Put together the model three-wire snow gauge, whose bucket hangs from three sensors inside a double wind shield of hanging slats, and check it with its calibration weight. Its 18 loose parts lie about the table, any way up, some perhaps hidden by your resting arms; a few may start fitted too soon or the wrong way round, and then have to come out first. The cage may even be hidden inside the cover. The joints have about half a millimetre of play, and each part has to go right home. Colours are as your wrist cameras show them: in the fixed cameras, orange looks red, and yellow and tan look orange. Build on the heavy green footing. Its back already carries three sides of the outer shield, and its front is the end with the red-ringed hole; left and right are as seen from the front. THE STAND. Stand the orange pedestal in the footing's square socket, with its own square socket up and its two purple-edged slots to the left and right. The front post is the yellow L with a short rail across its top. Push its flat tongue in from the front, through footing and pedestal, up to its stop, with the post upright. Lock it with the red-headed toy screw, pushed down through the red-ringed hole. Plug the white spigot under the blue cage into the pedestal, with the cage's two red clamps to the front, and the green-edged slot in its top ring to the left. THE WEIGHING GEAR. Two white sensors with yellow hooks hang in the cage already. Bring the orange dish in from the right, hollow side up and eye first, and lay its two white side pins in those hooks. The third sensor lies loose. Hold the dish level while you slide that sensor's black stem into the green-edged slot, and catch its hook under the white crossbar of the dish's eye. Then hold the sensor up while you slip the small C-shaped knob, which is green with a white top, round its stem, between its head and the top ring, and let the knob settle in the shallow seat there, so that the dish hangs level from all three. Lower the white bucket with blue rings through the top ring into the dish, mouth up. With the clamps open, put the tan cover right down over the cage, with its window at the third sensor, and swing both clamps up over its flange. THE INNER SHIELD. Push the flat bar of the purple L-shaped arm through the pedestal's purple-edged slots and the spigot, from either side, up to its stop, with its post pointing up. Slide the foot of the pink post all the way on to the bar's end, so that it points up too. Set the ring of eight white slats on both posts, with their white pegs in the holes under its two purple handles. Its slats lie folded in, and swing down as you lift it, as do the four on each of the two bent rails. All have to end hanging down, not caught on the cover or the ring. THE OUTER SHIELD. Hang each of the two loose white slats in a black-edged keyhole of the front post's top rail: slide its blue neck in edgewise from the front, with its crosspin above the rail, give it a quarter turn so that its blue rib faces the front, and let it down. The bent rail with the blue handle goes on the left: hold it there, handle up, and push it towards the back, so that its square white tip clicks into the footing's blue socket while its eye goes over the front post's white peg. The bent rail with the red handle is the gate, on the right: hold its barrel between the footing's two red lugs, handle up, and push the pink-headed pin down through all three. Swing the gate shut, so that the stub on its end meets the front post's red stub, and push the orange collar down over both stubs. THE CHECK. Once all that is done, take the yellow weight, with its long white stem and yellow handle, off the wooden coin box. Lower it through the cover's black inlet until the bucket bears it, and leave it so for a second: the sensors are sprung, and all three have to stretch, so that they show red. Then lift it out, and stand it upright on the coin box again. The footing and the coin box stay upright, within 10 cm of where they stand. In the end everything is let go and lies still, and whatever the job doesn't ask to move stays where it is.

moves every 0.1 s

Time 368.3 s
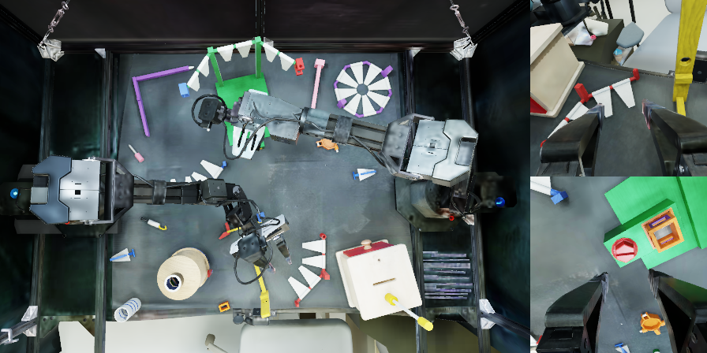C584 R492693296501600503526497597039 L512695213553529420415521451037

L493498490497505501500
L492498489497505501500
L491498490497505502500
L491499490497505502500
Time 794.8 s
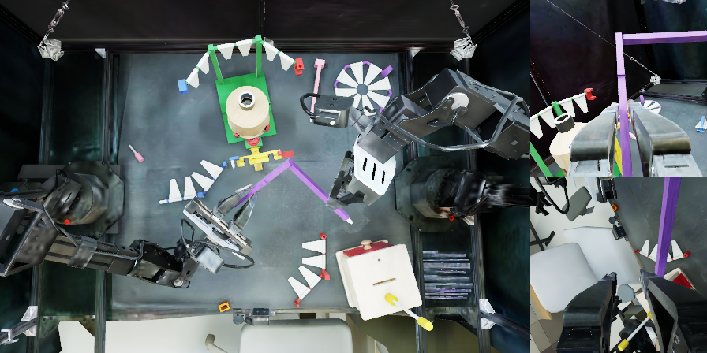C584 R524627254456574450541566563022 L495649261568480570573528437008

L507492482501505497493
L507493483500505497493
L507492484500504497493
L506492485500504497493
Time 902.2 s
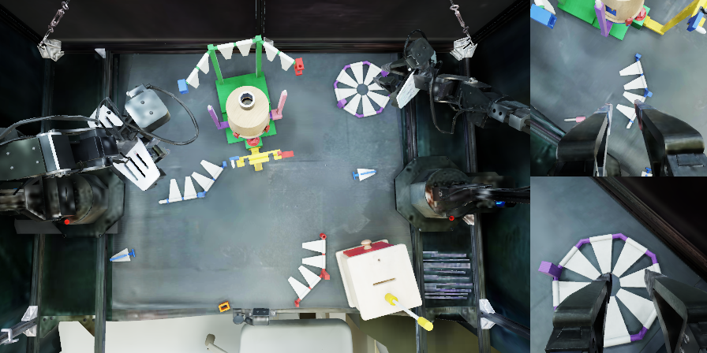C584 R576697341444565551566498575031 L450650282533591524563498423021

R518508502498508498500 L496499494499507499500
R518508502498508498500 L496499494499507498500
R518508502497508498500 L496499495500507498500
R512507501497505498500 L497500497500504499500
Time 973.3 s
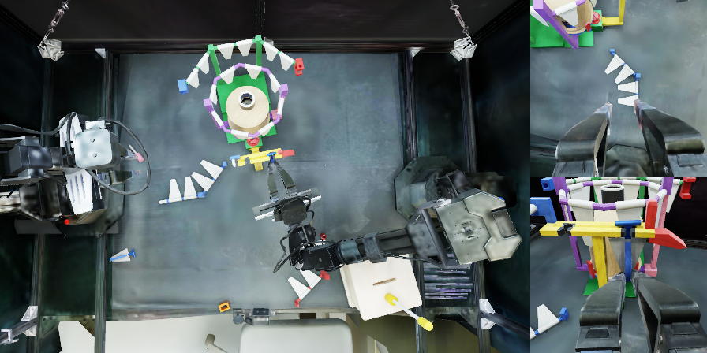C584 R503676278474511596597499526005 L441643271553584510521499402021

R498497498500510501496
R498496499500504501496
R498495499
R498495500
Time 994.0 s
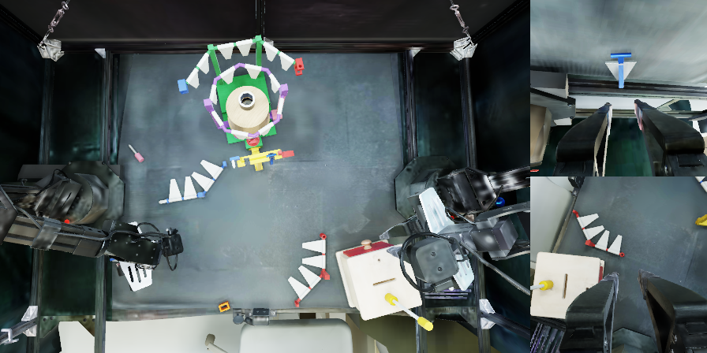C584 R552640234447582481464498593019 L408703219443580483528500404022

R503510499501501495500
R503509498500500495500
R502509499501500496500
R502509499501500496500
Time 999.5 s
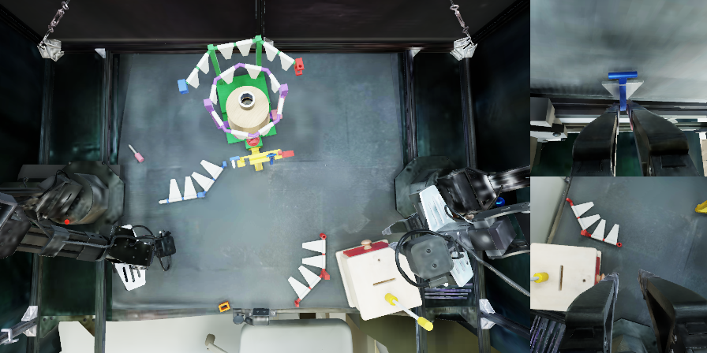C584 R555643236451586485466497594019 L401713216443580483528500404005

L501472500
L513472506502499493496
L528478511505499487496
L539490516506498483496
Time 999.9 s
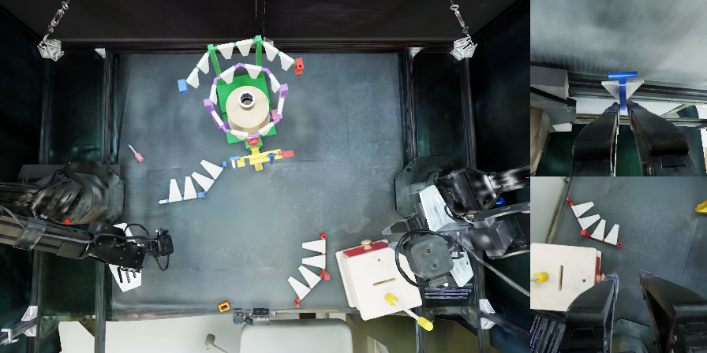C584 R555643236451586485466497594019 L404705220448585487527502404005

L543499518506497482496
L536502515505497485496
L537501515505497484496
L541499516505497483496
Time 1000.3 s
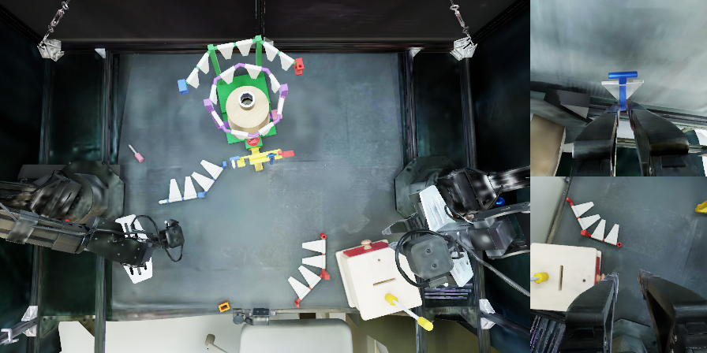C584 R555643236451586485466497594019 L415706226464593494529505405005

L538498514504497484496
L539496515505497484496
L542495517505497483496
L539494516504498484496
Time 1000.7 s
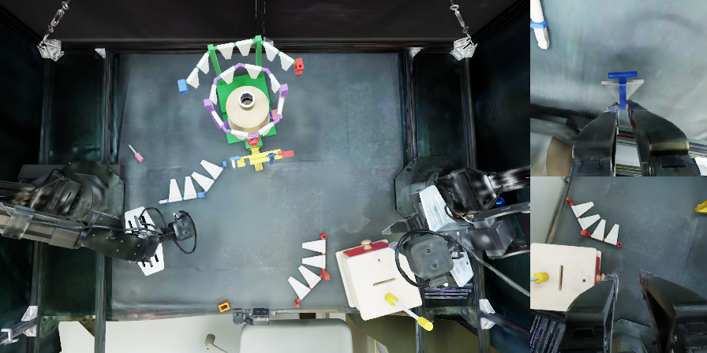C584 R555643236451586485466497594019 L424706232478597499532506405005

L540492517505498484496
L542490519505497483496
L540490517504497484496
L540487518504497483496
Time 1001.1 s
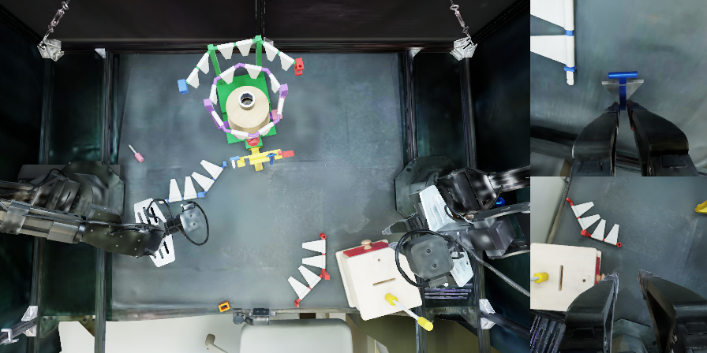C584 R555643236451586485466497594019 L436704239495600506535507407005

L542485520505498482496
L540484519504498483496
L540483519504498483496
L542481520505498482496
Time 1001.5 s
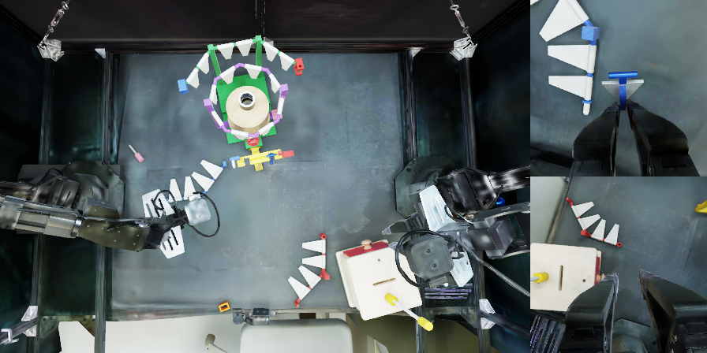C584 R555643236451586485466497594019 L447701246512599513537507408005

L539482519504498483496
L540482520504499483496
L542481521505499481496
L539481519504499482496
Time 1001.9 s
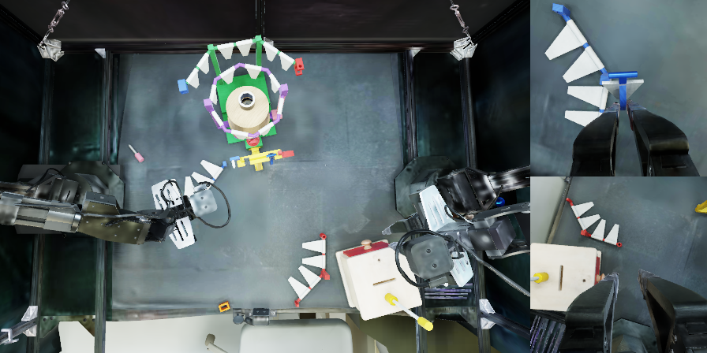C584 R555643236451586485466497594019 L457697253528594519539507408005

L540479519504500482496
L542476521504501481496
L537477518503501483496
L537475517503502482496
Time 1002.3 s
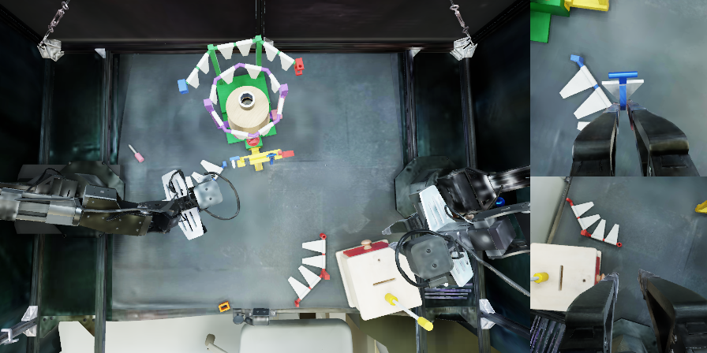C584 R555643236451586485466497594019 L467693260544587523539505408005

L540472518504502481496
L536473516503502483496
L537470516504504482496
L541466516504507479496
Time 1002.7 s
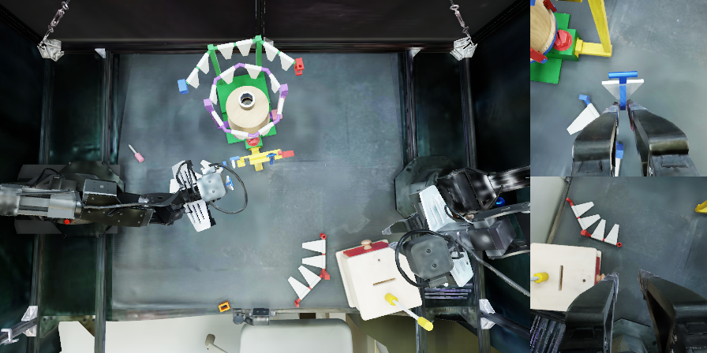C584 R555643236451586485466497594019 L476687264557578525537503407005

L543462515504509478496
L541460513504511478496
L528469508503508485496
L516479504502504492496
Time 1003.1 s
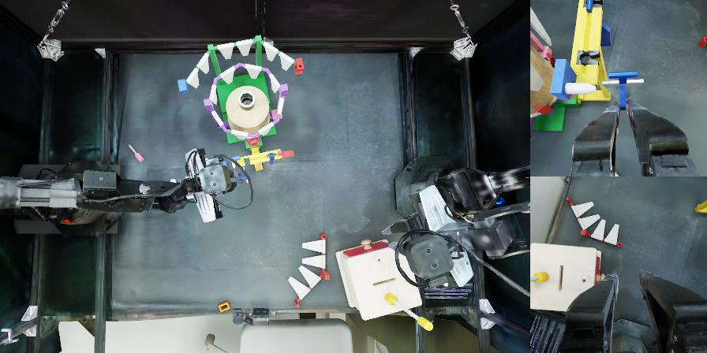C584 R555643236451586485466497594019 L487678269575563521526501404005

L510485502501501495496
L508487501500500496496
L507488501500500496496
L507488501500500496496
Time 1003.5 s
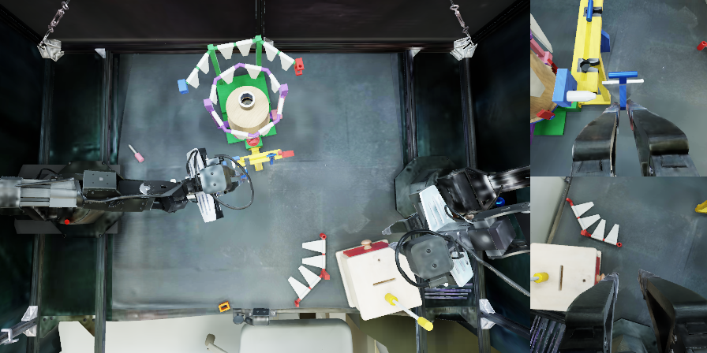C584 R555643236451586485466497594019 L488677269576562521526501403005

L506490501500500497496
L503493501
L502495502
L500498501
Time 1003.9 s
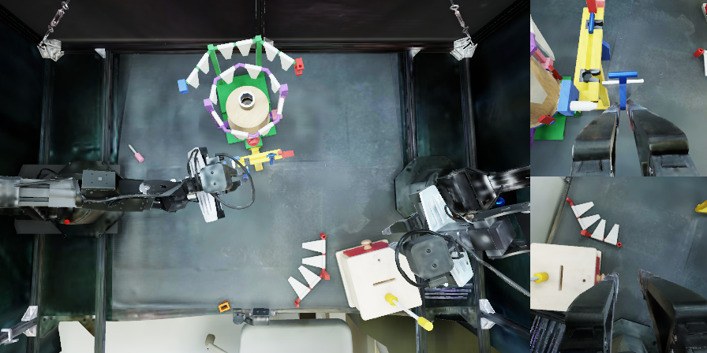C584 R555643236451586485466497594019 L489675269577560521526501403005

hold
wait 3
L499500503500500501496
L499500506500500502496
L499499508
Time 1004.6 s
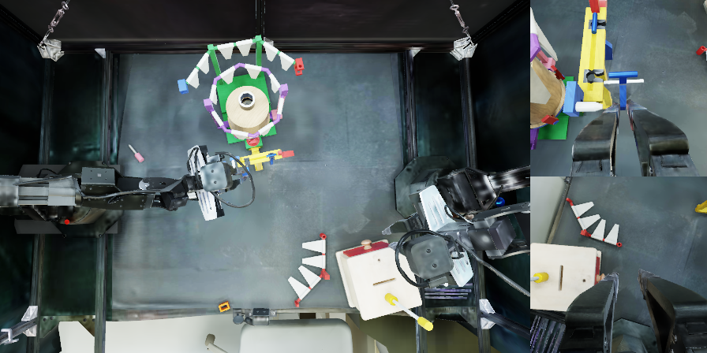C584 R555643236451586485466497594019 L489675270576561521525502403005

L499498508499499502495
L499498507499500503495
L499498507
L499499504
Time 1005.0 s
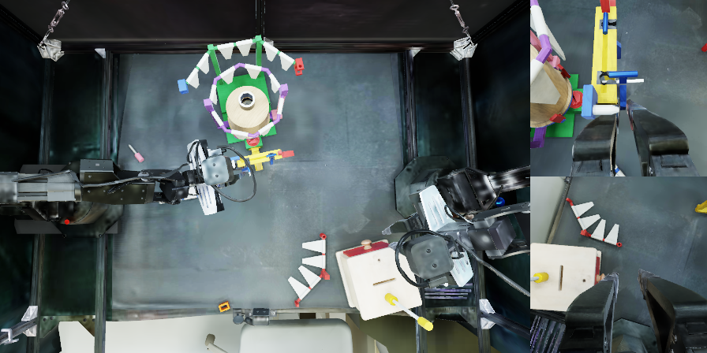C584 R555643236451586485466497594019 L488675273574564521525502403005

L500499502
hold
hold
hold
hold
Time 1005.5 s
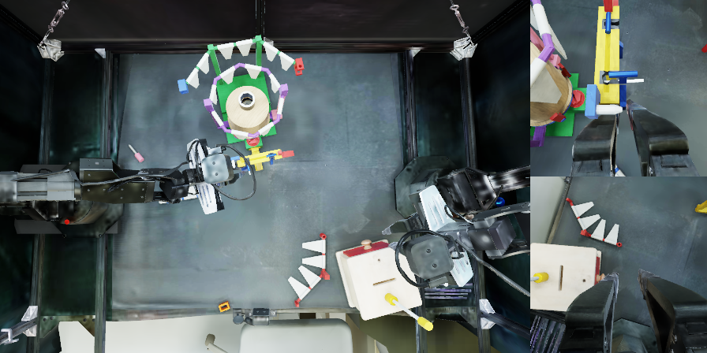C584 R555643236451586485466497594019 L488675273574564521526501403005

hold
L500499502
L500499504
L499499506
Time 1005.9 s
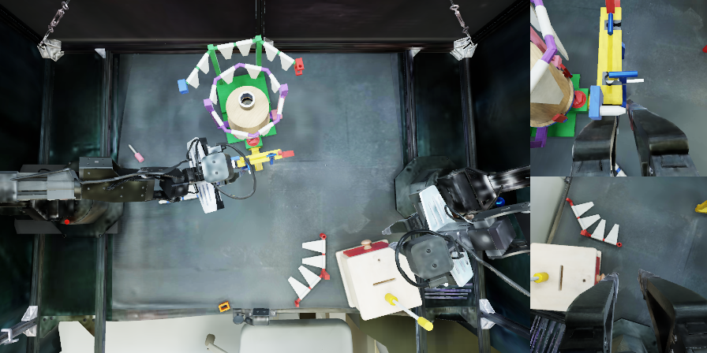C584 R555643236451586485466497594019 L488675274574564521525502403005

L499500506
L499500506
L498501506
L498501504
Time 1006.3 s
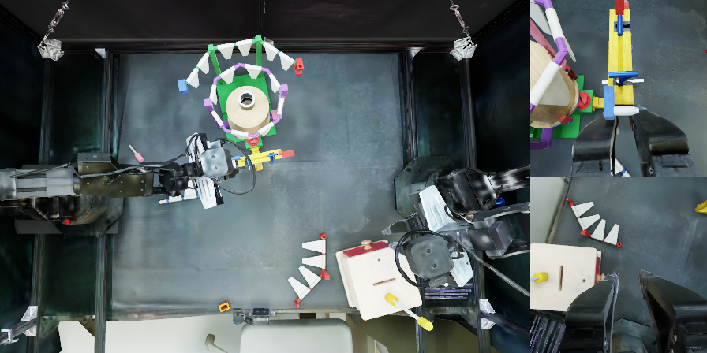C584 R555643236451586485466497594019 L488674276575563521525502403005

L498502501
L499503499
L499502499
L498503499
L499502499
L498503499
L498503499
L498503499
L498502499
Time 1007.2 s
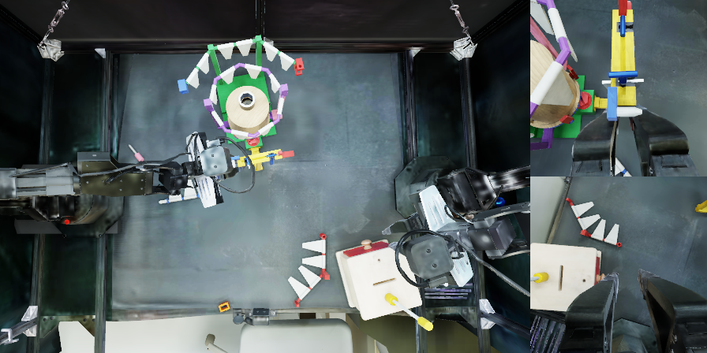C584 R555643236451586485466497594019 L488674276575563521525502403005

L499502500
hold
hold
L500501499500493501495
L500501499500487501495
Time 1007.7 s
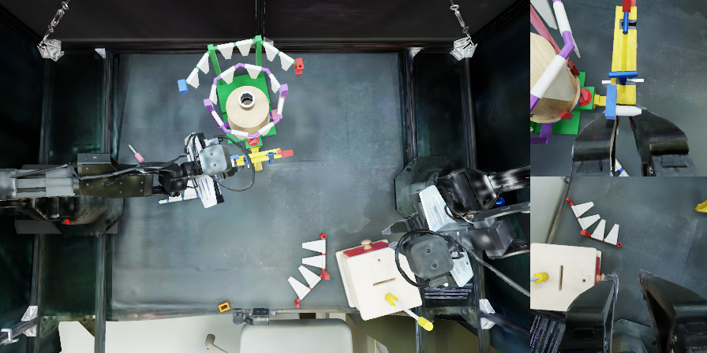C584 R555643236451586485466497594019 L487675276573564524532499405005

L501501497502485501495
L503498499503484501495
L505497500503483501495
L505497500503483500495
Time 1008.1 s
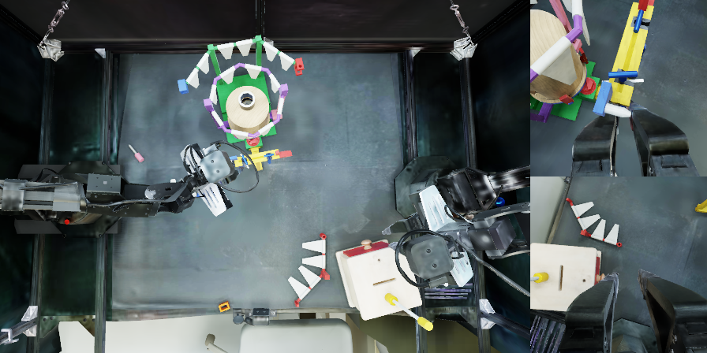C584 R555643236451586485466497594019 L486675275565565539552499414005

L505498500503483500495
L505497500503482500495
L505497499502482500495
L505497500502482500495
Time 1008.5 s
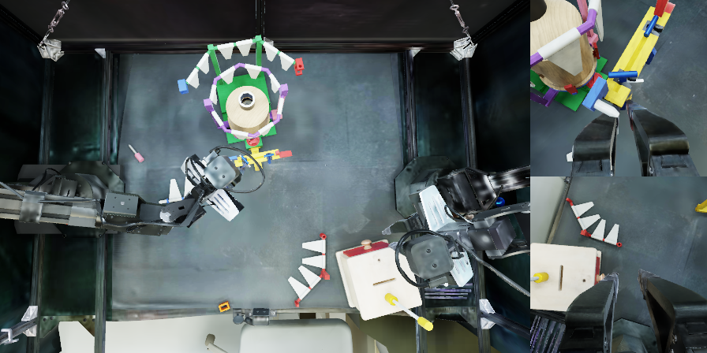C584 R555643236451586485466497594019 L487675275555564553569500428005

L505497500502482500495
L504497499502481500495
L504497499502481500495
L504497499501481500495
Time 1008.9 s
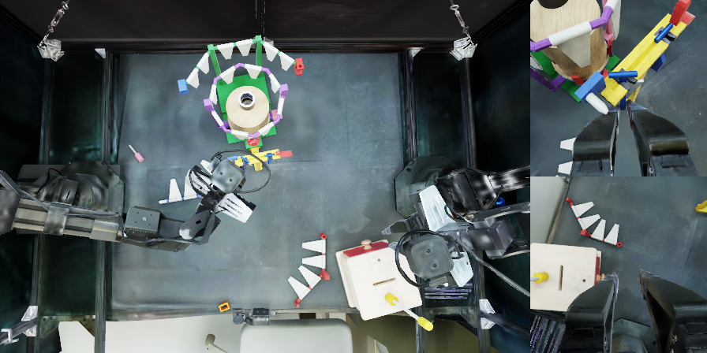C584 R555643236451586485466497594019 L488675275541564565584501446005

L504498499501481500495
L504497499501481500496
L504497499501481500495
L504497500501481500495
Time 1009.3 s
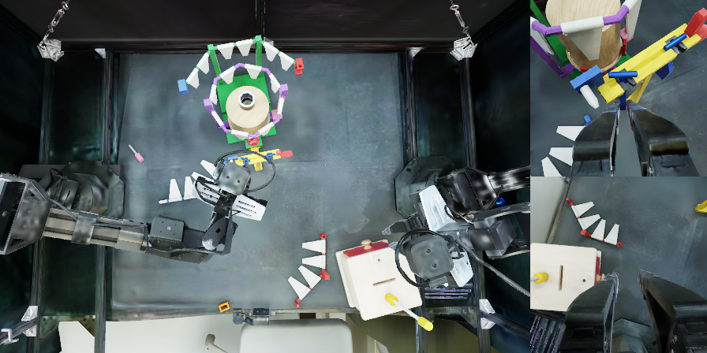C584 R555643236451586485466497594019 L488675274525564572594501467005

L504497500501481500495
L503497499501481500495
L503497499501481499495
L503497500501481500495
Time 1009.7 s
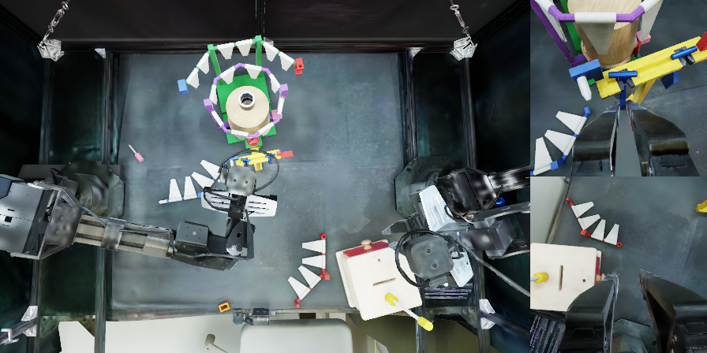C584 R555643236451586485466497594019 L489675274508564576599501489005

L504496500501481500495
L503496502501481500496
L503497502501481499496
L502496502501480499496
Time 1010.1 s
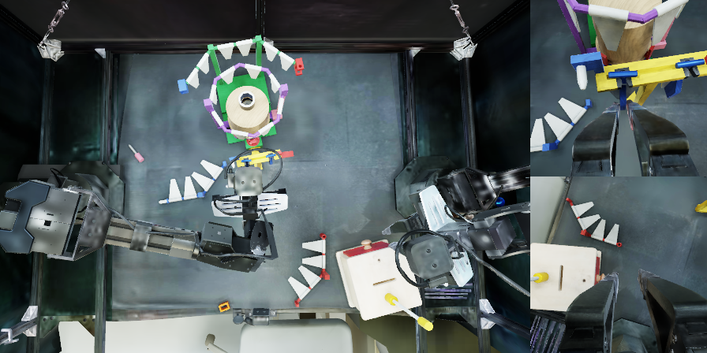C584 R555643236451586485466497594019 L490676273491564576599501511005

L501496502501487500495
L501496502501494500496
L501496501
L501496501
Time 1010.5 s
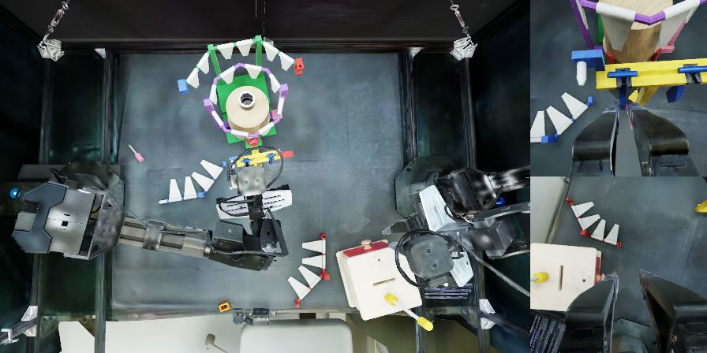C584 R555643236451586485466497594019 L490676274485564576598501519005

L501496501
L501495501
L501497501
L500498501
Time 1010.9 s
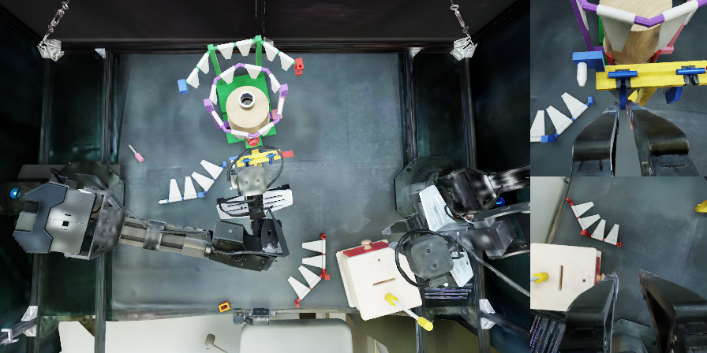C584 R555643236451586485466497594019 L490675274484563576598501519005

L500498501
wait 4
L500502501
L501505501
L501505501
L499504501
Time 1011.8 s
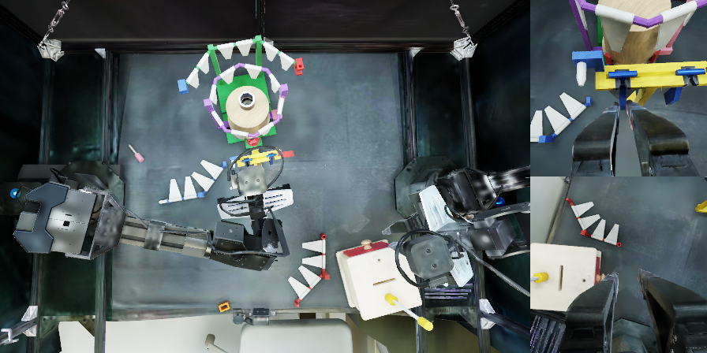C584 R555643236451586485466497594019 L491675274485563576598500520005

L499503500
L499503500
L499503500
L499503500
L499503500
L499502501
L499502500
L499501500
L499501500
L499501500
hold
L500500500500499500516
L500500500500499500516
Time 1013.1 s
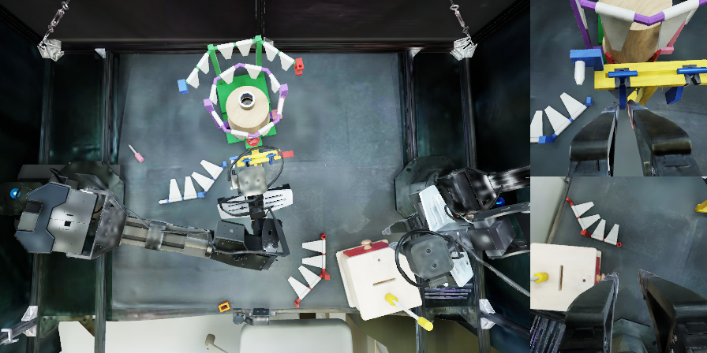C584 R555643236451586485466497594019 L491676274484563576598501520008

L500500500500500500511
hold
hold
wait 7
L500492490498500500500
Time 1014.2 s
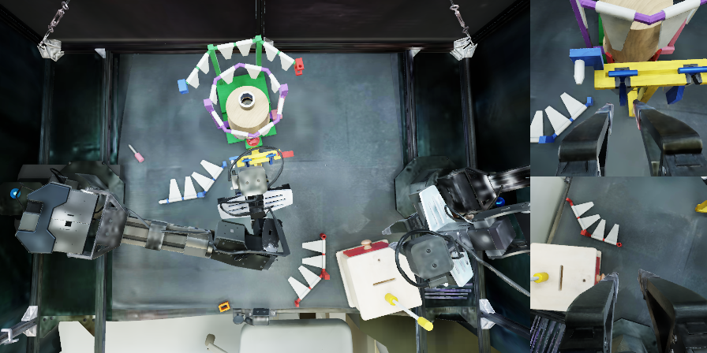C584 R555643236451586485466497594019 L490676274484563576598501520019

L500484479497501500500
L491490479490504500505
L481500481484506499505
L472510486481506498505
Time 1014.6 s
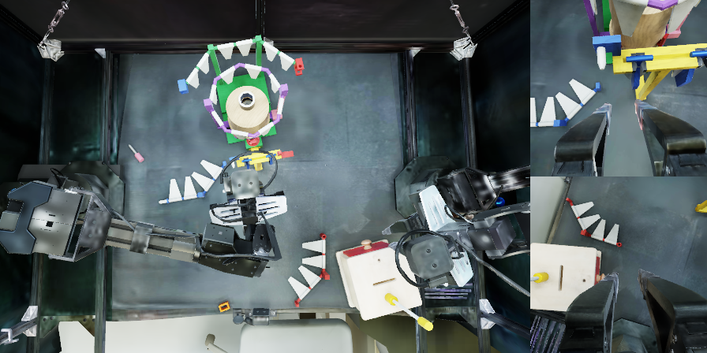C584 R555643236451586485466497594019 L486675268487572568599503517024

L468516489480505498500
L467522489481503499500
L468526490483502499500
L473524490486502499500
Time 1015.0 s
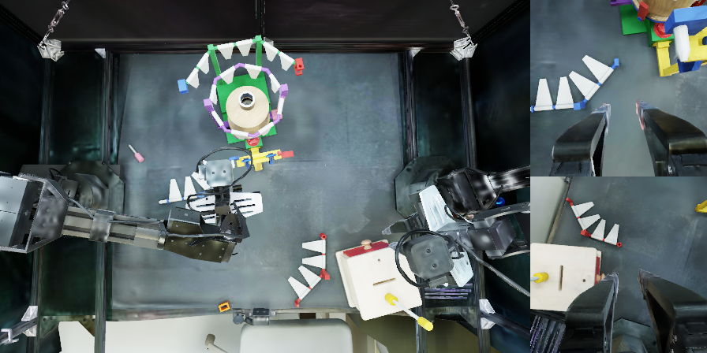C584 R555643236451586485466497594019 L476682265491585551599503512025

L475525490487501498500
L474527490488499498500
L474527490489498498500
L482520492492499499500
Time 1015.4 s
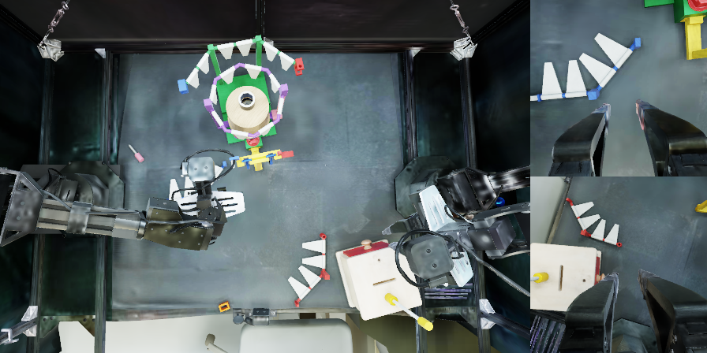C584 R555643236451586485466497594019 L467691261494592539599501512025

L484516493494499499500
L484515494494498500500
L484514495494498500500
L487512495495498500500
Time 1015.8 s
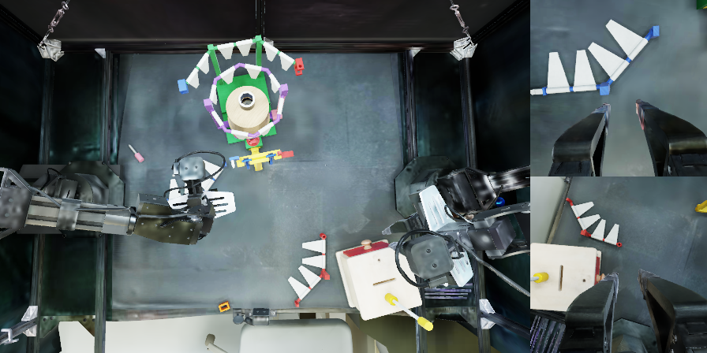C584 R555643236451586485466497594019 L463695259495594533599501514025

L489510496496498500500
L490509497497498500500
L491509497497499500500
L491509497
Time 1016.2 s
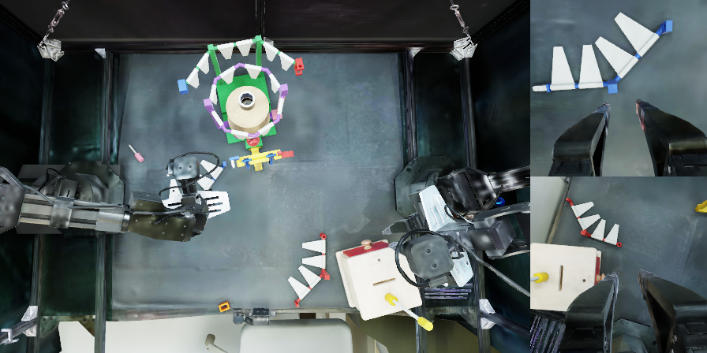C584 R555643236451586485466497594019 L460697259495595530599500515025

L491509497497499500500
L492508497
L495506498
L497504499
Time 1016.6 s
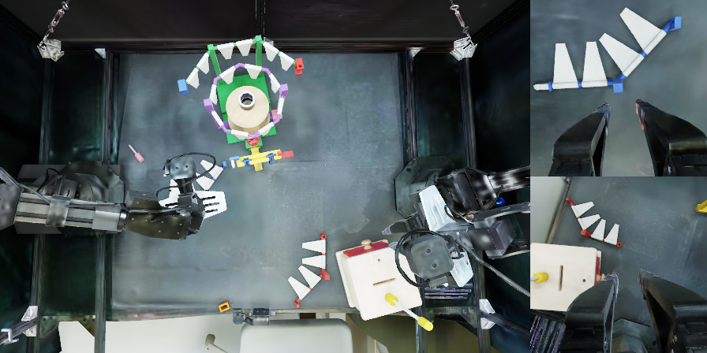C584 R555643236451586485466497594019 L458699258496596527599499516025

L497504499
L497504499
L498503499
L499502499
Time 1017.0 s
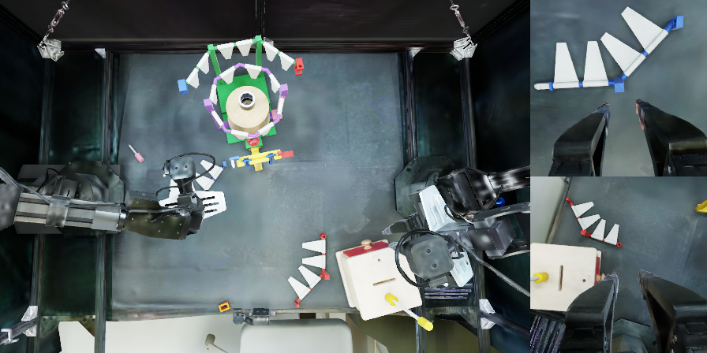C584 R555643236451586485466497594019 L458699258496596527599500516025

L499502500
L499502500
L499502500
L499502500
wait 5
L499510503
L499517505
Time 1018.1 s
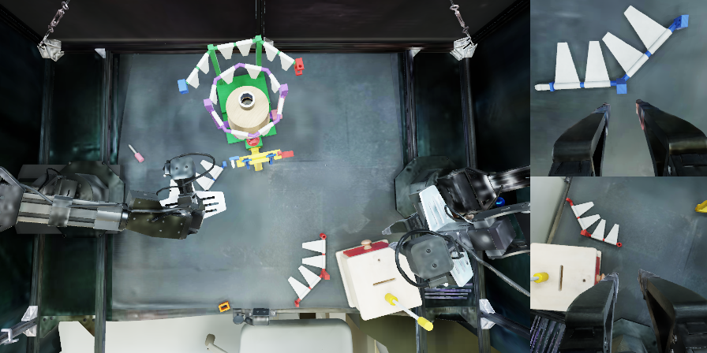C584 R555643236451586485466497594019 L458701258495596527599501516025

L498520506
L499515505
L499513504
L499511504
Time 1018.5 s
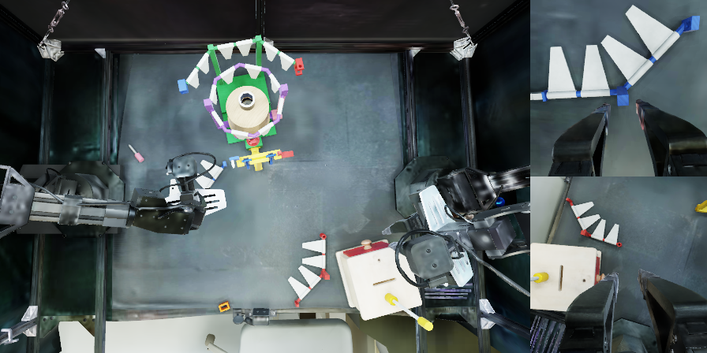C584 R555643236451586485466497594019 L457707259495596527599500516025

L499510504
L499507503
L500506503
L500507503
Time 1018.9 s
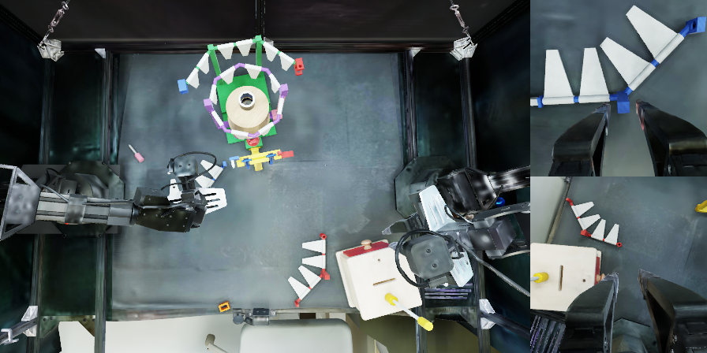C584 R555643236451586485466497594019 L457709260495596527599500516025

L499508504
L499507503
L499505502
L500502502
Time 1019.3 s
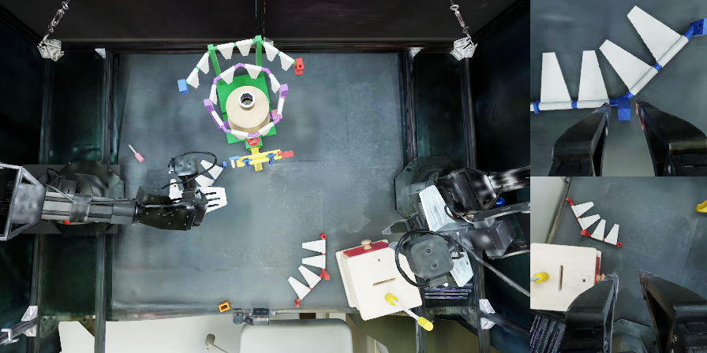C584 R555643236451586485466497594019 L457711261495596527599500516025

hold
hold
hold
L500501501500499500474
L500501501500499500474
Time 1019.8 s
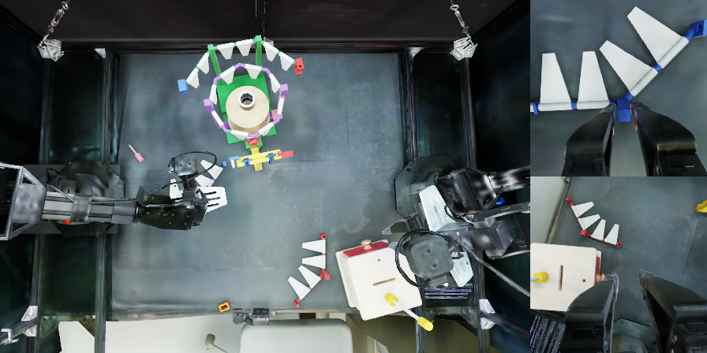C584 R555643236451586485466497594019 L457712261495596527599500517012

L500500500500500500487
L500500500500500501489
L500500500500500500489
L500500500500500500489
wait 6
L501486500
L501471500
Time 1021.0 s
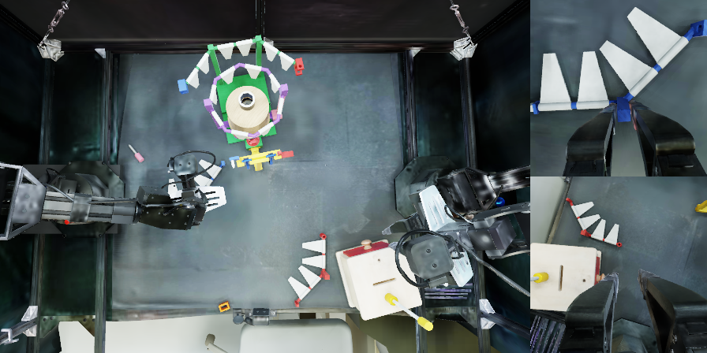C584 R555643236451586485466497594019 L456710261493596527598502517012

L503459499
L505455499
L505453500498503498490
L505451501498507498490
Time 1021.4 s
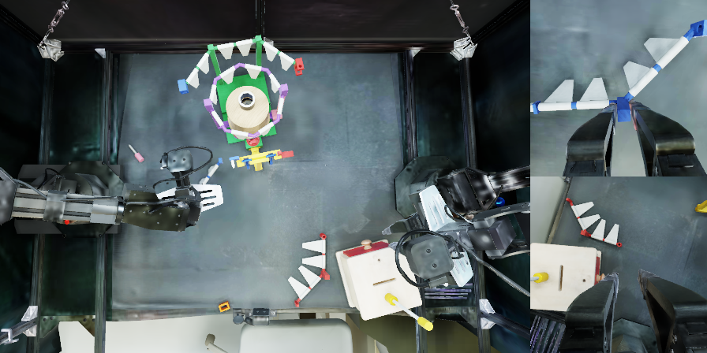C584 R555643236451586485466497594019 L455696262493596527599504515012

L503457504496513499490
L502464506495517499490
L501470508494519499490
L501472508495519499490
